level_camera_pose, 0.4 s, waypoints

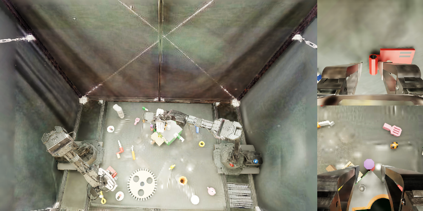R -30 1125 413, -51 86 3, 1 -2 100, 34. L -276 1232 105, 17 97 20, -76 0 65, 26. Camera 1250, 1 90 44, 100 -1 0
R492781353449586503501498600034 L431808276517597520424500565026

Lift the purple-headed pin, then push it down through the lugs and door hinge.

R491782352450586502500498600034 L431808277516597520424499565025
